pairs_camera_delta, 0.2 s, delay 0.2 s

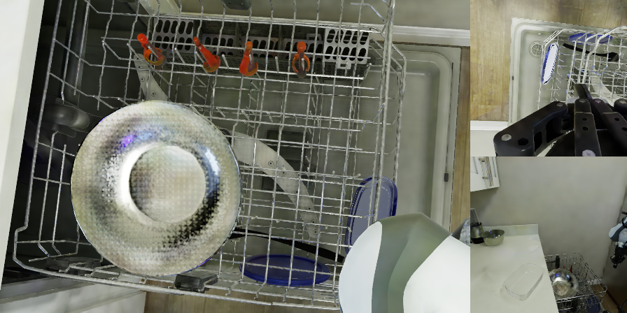R 244 120 726, 2 21 98, -100 0 2, 0. Camera 697, -13 -13 -98

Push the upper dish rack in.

position x=+15 y=-6 z=+64 rotation rx=+2.9 ry=-4.0 rz=+3.2 grip=+1
